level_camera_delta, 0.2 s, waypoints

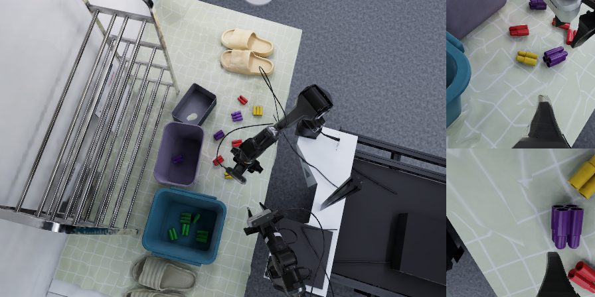R 87 1216 258, -3 100 1, -80 -3 60, 42. L 117 1131 79, -32 58 75, 90 -5 42, 43. Camera 1309, 0 97 26, 100 0 0

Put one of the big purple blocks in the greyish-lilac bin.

R490540495504501491501 L500500500500500500501
